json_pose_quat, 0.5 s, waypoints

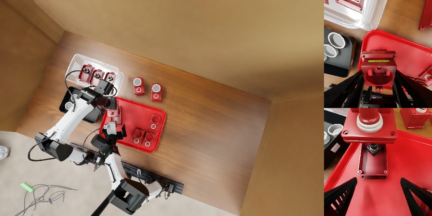R 243 143 46, 63 24 -74, 37 -93 2, 92. L 359 203 114, -4 -1 -100, 35 -94 0, 56. Camera 365 -132 944, 10 4 -99, 34 -94 0
{"right": {"position": [0.243, 0.143, 0.046], "rotation": [0.061, -0.915, -0.177, -0.357], "gripper": 0.092}, "left": {"position": [0.359, 0.203, 0.114], "rotation": [0.002, 0.984, 0.177, -0.022], "gripper": 0.056}}

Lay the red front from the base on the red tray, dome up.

{"right": {"position": [0.235, 0.127, 0.116], "rotation": [0.076, -0.904, -0.171, -0.384], "gripper": 0.093}, "left": {"gripper": 0.045}}
